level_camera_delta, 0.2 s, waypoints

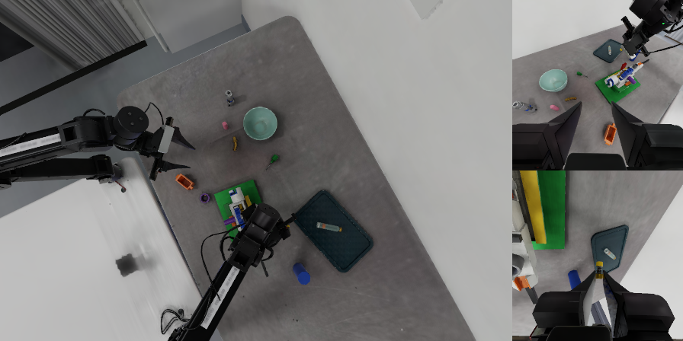R 87 785 -98, 56 83 -2, 70 -46 54, 11. L -190 703 114, 73 65 -21, -21 -7 -97, 50. Camera 936, 0 99 11, 100 0 0

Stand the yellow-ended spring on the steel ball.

R476491491483484498489 L499500499500501500501
